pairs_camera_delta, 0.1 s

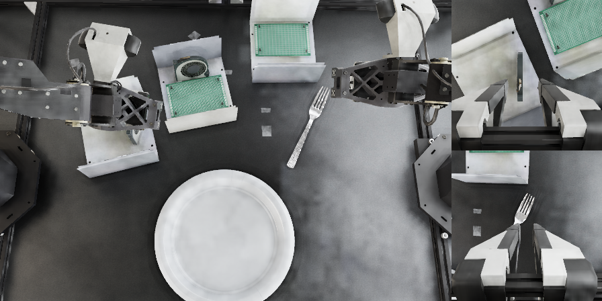R 224 -119 701, -17 -17 97, 99 -3 16, 14. L -172 -74 727, 7 -6 100, 98 17 -6, 35. Camera 788, 1 -29 -96

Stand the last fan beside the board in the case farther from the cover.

R: position x=+0 y=+0 z=+0 rotation rx=+0.0 ry=-0.1 rz=+0.0 grip=-1 | L: position x=-4 y=+4 z=+9 rotation rx=+0.4 ry=-1.9 rz=+0.6 grip=+1
